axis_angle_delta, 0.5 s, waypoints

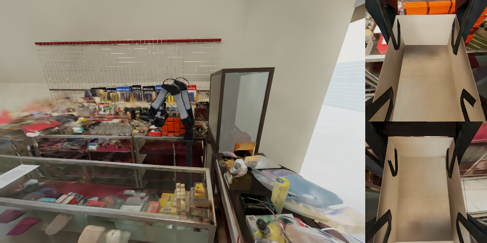R 299 -77 286, 1 63 -78, 100 -4 -2, 77. L 300 -12 273, -2 -85 -52, -100 2 1, 78. Camera -60 1127 671, 11 -94 -31, -99 -11 -1

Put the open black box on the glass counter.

right position: 0.3 0.0 0.4; rotation: 0.42 -0.12 -0.90 1.3; gripper: 9.2
left position: -0.4 -0.1 0.0; rotation: -0.42 0.73 -0.54 1.0; gripper: 7.3
